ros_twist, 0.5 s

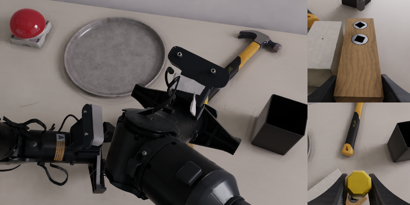R 346 -75 197, 65 -25 -71, -38 -92 -3, 24. L 312 40 43, 30 -82 -48, -94 -34 2, 48. Camera 92 -52 632, 50 9 -86, 19 -98 0

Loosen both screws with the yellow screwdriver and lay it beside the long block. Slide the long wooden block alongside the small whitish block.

right_twist: {linear: {x: 0.002, y: 0.000, z: 0.002}, angular: {x: 0.00, y: 0.00, z: 0.00}}
right_gripper: {position: 0.000}
left_twist: {linear: {x: 0.000, y: 0.001, z: 0.000}, angular: {x: 0.01, y: -0.01, z: -0.01}}
left_gripper: {position: 0.005}
